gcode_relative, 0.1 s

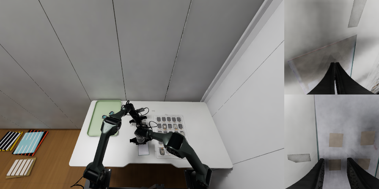R 232 53 15, 0 -1 -100, 9 -100 1, 30. L 390 47 17, -25 -47 -85, 6 -88 47, 0. Camera -78 52 977, 65 0 -76, 1 -100 1

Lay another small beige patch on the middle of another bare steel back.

T1 G91 G1 X0.0 Y0.0 Z0.0 A0.0 B0.0 C0.0 S30.0
T2 G91 G1 X0.0 Y0.5 Z-0.6 A0.2 B0.0 C-0.2 S0.0
